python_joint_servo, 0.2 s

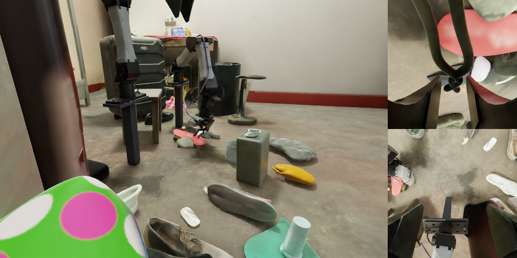R joints -10 84 109 -87 -5 -9, 270 -317 609, 47 1 -88, 1 -100 -1, 87. L joints -45 153 83 -29 6 60, 249 49 93, -18 4 -98, -95 24 19, 33. Camera 545 -1024 490, -30 89 -34, 95 32 0
right.servo_j([-0.178, 1.469, 1.906, -1.526, -0.095, -0.163])
right.gripper.move(0.087)
left.servo_j([-0.785, 2.666, 1.445, -0.509, 0.102, 1.039])
left.gripper.move(0.033)

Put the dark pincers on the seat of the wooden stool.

left.servo_j([-0.782, 2.586, 1.417, -0.591, 0.101, 1.034])
left.gripper.move(0.000)
